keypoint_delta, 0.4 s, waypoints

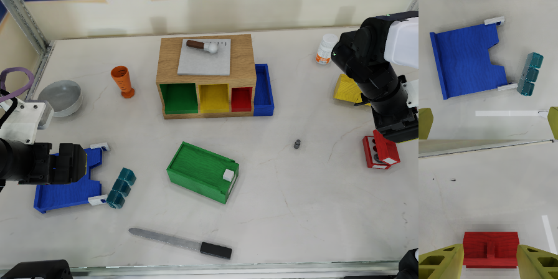R 371 499 344, 64 76 -6, -12 2 -99, 41. L -303 438 238, -4 91 41, 100 4 0, 93. Camera 619, -4 84 54, 100 5 0

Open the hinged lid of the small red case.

R500520502504499500503496491 L500500500
